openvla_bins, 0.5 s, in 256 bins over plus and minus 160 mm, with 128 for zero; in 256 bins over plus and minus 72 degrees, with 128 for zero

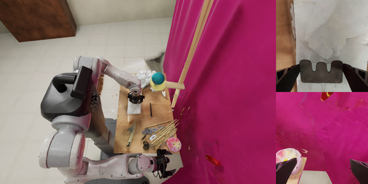R 207 432 789, 82 21 52, 16 80 -57, 80. L -15 93 1179, -1 56 83, -100 -5 2, 62. Camera 1060, 0 -57 -82

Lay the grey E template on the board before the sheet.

128 128 128 128 128 128 255 51 165 100 128 128 128 156
